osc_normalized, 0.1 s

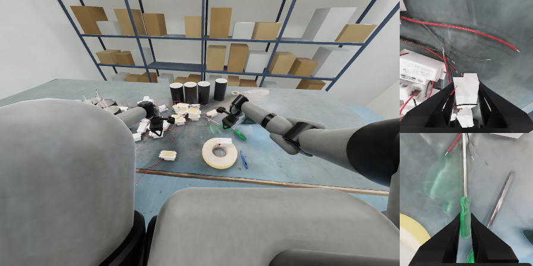R 620 -113 27, 20 21 -96, 71 -71 0, 19. L 561 317 30, -2 0 -100, -98 -20 2, 42. Base. Camera 64 61 547, 69 0 -72, 0 -100 1

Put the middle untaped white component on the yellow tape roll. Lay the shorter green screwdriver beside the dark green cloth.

[-0.013, -0.003, 0.019, 0.003, 0.008, 0.001, 1.00, -0.028, -0.007, 0.017, 0.014, 0.004, 0.029, 1.00, 0.000, 0.000, 0.000]
